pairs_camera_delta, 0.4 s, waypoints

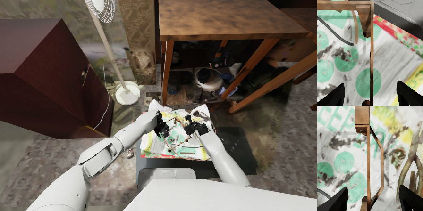R 238 178 921, -21 9 97, 88 -41 23, 58. L 36 235 895, 23 81 55, -88 42 -24, 59. Base. Camera 1072, -1 -51 -86

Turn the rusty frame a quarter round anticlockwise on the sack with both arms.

R: position x=+3 y=+4 z=+7 rotation rx=+0.1 ry=-0.1 rz=+0.0 grip=+2 | L: position x=-6 y=+1 z=+7 rotation rx=-0.1 ry=+0.0 rz=+0.0 grip=+1 | base forward=+0 left=+0 turn_left=+0.0
